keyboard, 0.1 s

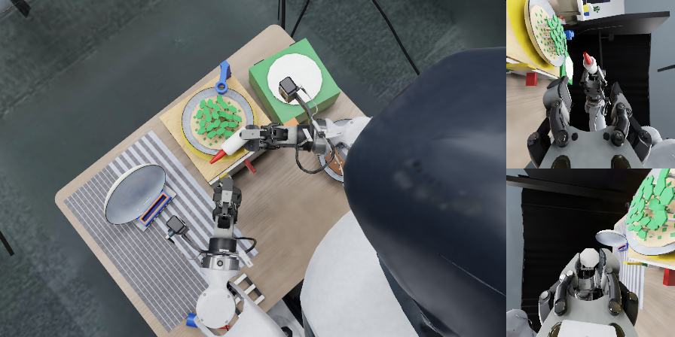R -19 893 256, -100 5 4, 5 99 13, 32. L -53 894 147, 7 1 100, 2 -100 1, 70. Camera 1134, 0 98 20, 100 0 0

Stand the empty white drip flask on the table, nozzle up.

R> d1 s2 k1 x32 L> w1 x1
